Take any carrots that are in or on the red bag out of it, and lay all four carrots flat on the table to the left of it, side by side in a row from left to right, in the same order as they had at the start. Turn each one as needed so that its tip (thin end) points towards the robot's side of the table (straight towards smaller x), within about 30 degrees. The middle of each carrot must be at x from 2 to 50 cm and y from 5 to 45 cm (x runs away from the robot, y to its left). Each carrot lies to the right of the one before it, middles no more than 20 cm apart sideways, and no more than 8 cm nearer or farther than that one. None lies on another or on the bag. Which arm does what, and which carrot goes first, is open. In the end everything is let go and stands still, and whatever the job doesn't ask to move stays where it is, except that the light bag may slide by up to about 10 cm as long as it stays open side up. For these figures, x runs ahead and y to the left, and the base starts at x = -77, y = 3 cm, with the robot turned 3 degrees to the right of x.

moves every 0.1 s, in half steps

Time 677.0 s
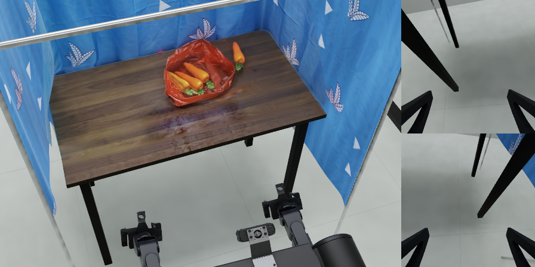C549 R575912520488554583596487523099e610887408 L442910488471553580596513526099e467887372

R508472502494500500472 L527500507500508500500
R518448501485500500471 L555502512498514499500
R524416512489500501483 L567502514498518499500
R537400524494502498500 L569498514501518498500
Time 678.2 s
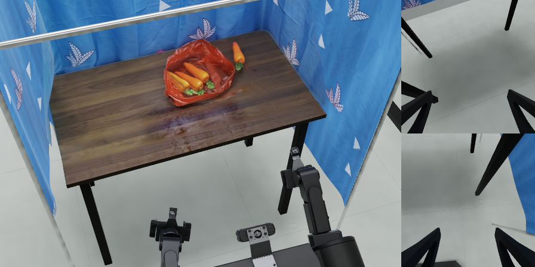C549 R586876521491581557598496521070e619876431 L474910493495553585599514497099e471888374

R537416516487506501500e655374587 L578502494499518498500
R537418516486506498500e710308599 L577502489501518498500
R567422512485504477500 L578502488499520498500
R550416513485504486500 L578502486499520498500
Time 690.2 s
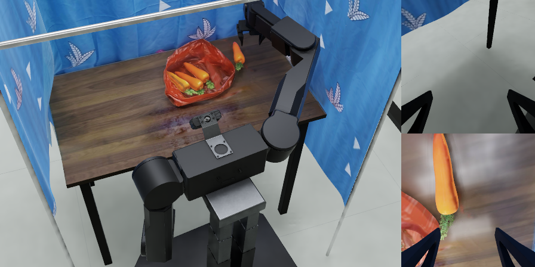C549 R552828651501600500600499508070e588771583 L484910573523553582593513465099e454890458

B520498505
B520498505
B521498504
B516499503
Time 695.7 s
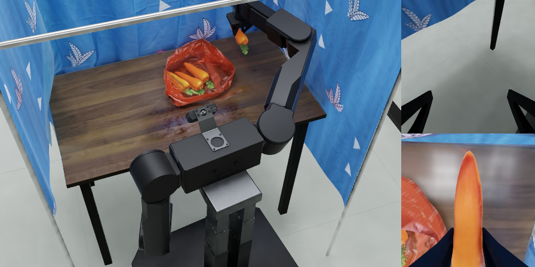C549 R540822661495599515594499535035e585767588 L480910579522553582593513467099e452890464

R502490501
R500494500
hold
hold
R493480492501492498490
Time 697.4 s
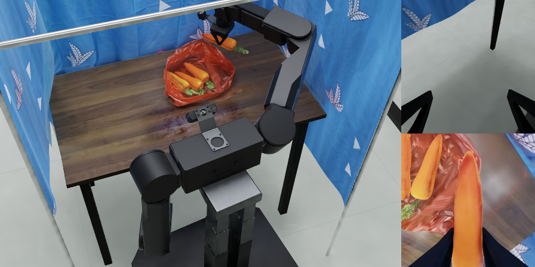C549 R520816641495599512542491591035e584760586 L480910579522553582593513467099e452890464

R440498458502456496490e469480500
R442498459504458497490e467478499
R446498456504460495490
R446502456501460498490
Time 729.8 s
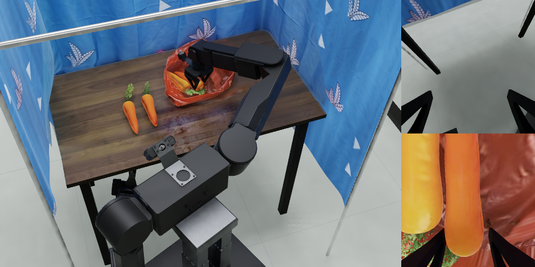C549 R499847612500600500569500572053e561776568 L434910538501553585599513490099e435890419

R494498498
R496498499
hold
hold
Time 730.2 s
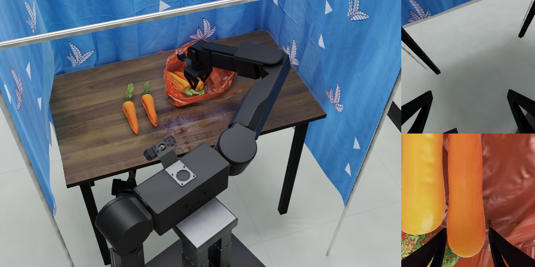C549 R498847612500600500569500573053e561776568 L434910538501553585599513490099e435890419

R500500500500500500460
R500500500500500500460
R500500500500500500461
R500500500500500500461
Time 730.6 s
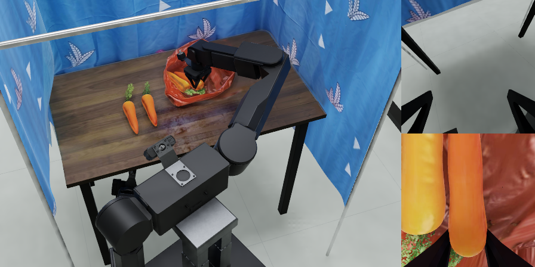C549 R498847612500600500569500573040e561776568 L434910538501553585599513490099e435890419

R500500500500500500461
R505472494
R512444489
R520422480505488507490
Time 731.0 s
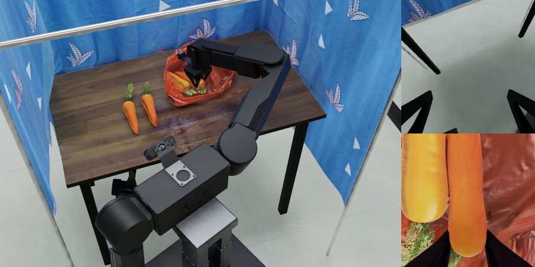C549 R499843610503600499567499574040e562775567 L434910538501553585599513490099e435890419

R528410476511476515490
R535420477511474517490
R525428482514472517490
R511436491514474514490
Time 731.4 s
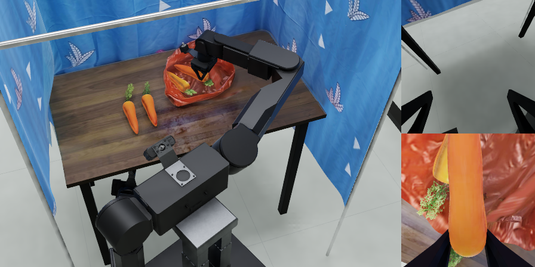C549 R503829606494600505550498586040e573775561 L433910538501553585599513491099e435890419

R504442495512478513490
R504464501508490509490
R509478502502500507490
R510488501
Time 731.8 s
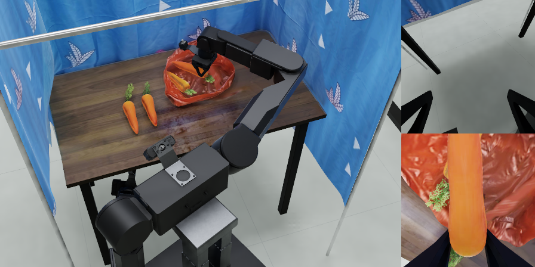C549 R503825606491599508543497590040e575775560 L433910538501553585599513491099e435890419

R509488502
R509488502
R509488502
R506490502
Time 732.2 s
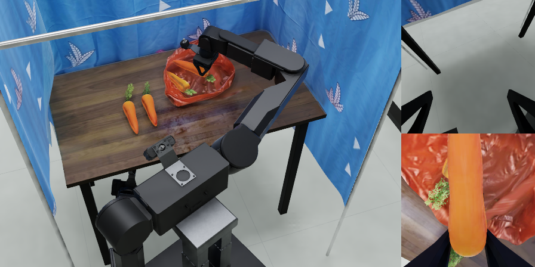C549 R504824606490599509544497590040e576775559 L433910538501553585599513491099e435890419

R502494501
hold
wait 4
R490478497501492498490
R478456492503484497490
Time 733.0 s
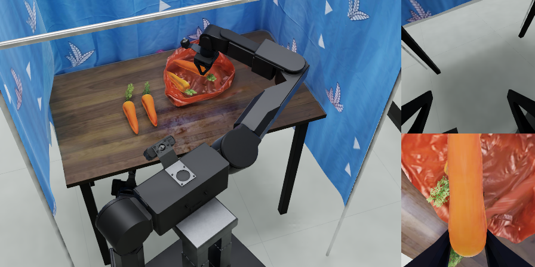C549 R504822605489599507542498591040e576775559 L433910538501553585599513491099e435890419

R455462491504472498490
R435480487507462495490
R432498482505460494490
R434504479504460495490
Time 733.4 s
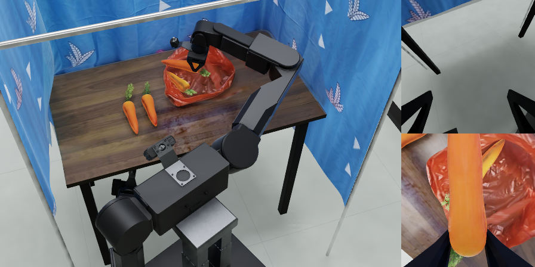C549 R494816603487599509518493598040e570770561 L434910538501553585599513490099e435890419

R437512481504462495490
R436512480504460495490e443470518
R436510480505460497490e445470516
R440510481507462498490
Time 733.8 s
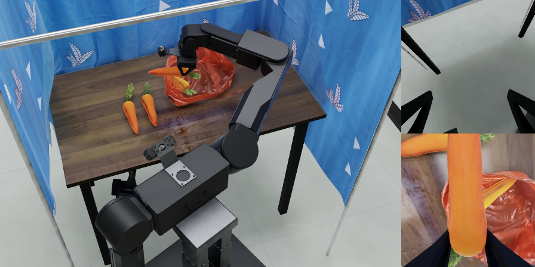C549 R483817598484598508490490599040e562767564 L434910538501553585599513490099e435890419

R440500484507464504490
R439504485507464504490
R438514484510462503490
R437514481509462505490
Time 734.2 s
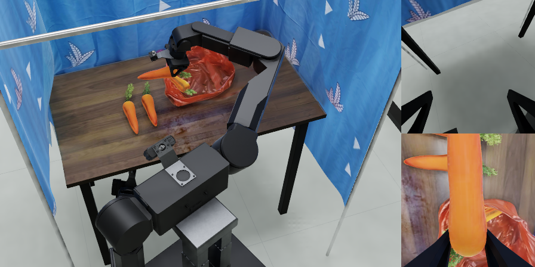C549 R472816596475596509466482592040e556765566 L434910538501553585599513490099e435890419

R440512478508462506490
R439512483510464506490
R439514480509464508490
R438512477509464508490
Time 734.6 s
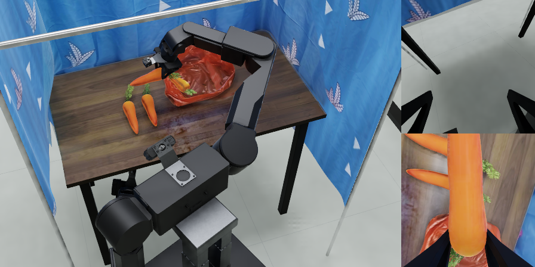C549 R462816593464593509446471579040e550766569 L434910538501553585599513490099e435890419

R440512478512464507490
R436512477512464507490
R435514474511464509490
R434514473512464507490
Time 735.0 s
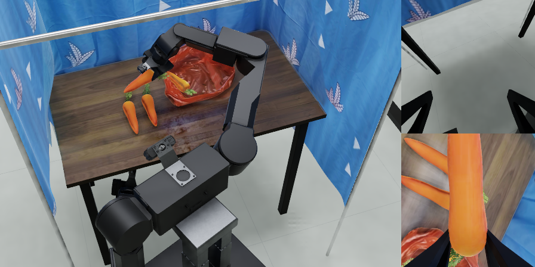C549 R451815590455589509431459560040e544769571 L434910538501553585599513490099e435890419

R435514471512462505490
R432512472514462502490
R429512469513464498490
R429512469512462495490
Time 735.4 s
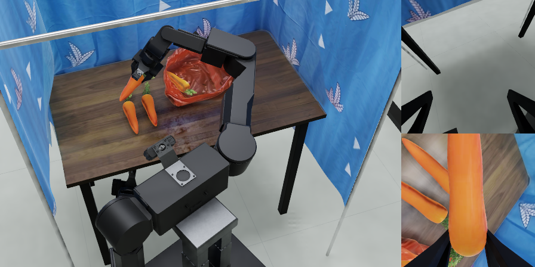C549 R441815586452587507419453535040e535773574 L434910538501553585599513490099e435890419

R429512472513464490490
R432512469510466488490
R435512469510466482490
R436512467505468481490e402484488
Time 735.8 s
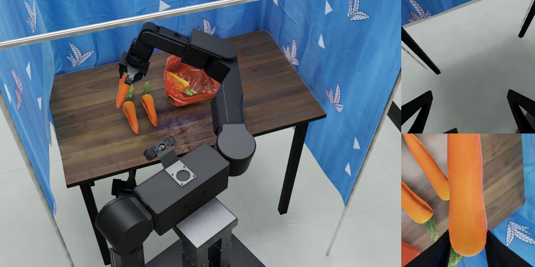C549 R430816583460591504409459511040e519774574 L434910538501553585599513490099e435890419

R435514466504468477490e404442471
R452512476512468471490
R451510474510470472490
R459530484513472466490
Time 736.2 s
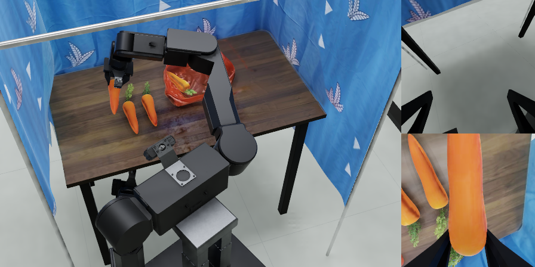C549 R421818578475597499404475489040e502761567 L434910538501553585599513490099e435890419

R465558489510476467490e395452438
R468570491509478471490e399482446
R477556493505484478490
R483560499506490484490
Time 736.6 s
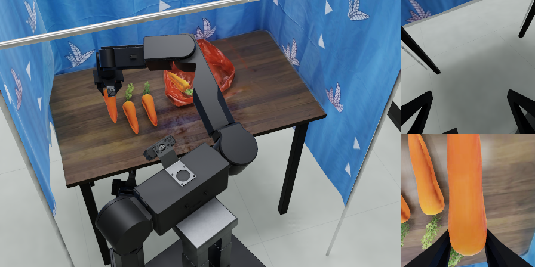C549 R416827577490600500403491476040e487756558 L433910538501553585599513491099e435890419

R485570496503490487490
R488580490502490486490
R490576487499490486490
R490546487499492492490e473536504
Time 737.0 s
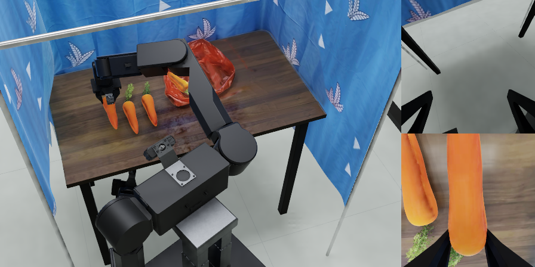C549 R414837577496600501404497471040e481761558 L433910538501553585599513491099e435890419

R494536492502496494490e484534507
R492540485497496497490
R495542490500496494490
R496538492500496494490
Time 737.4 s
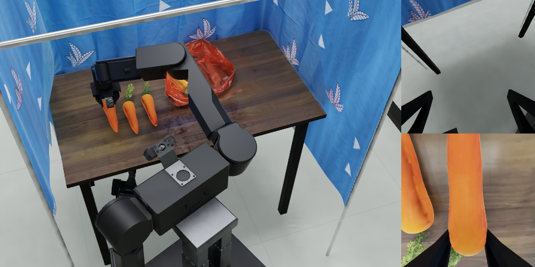C549 R414841577498600500404498471040e480765559 L433910538501553585599513491099e435890419

R494532492500496494490
R493534489500494494490
R495536488501494496490e486528504
R495538488501496496490e488530505
